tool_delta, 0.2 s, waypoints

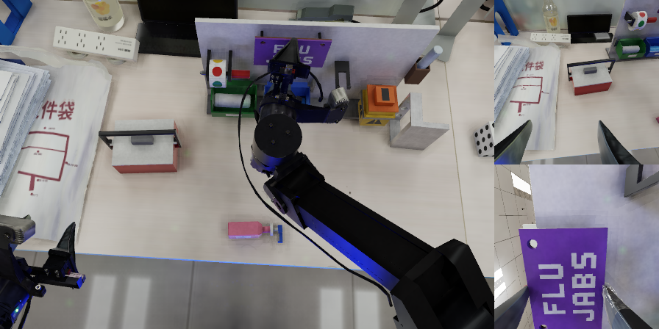R 74 547 365, 20 0 98, -1 100 1, 74. L -278 553 89, 13 50 86, 99 -1 -14, 64. Camera 759, 1 95 31, 100 -1 0

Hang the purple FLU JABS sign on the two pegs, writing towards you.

R500506500499499498488 L500501500500500499499
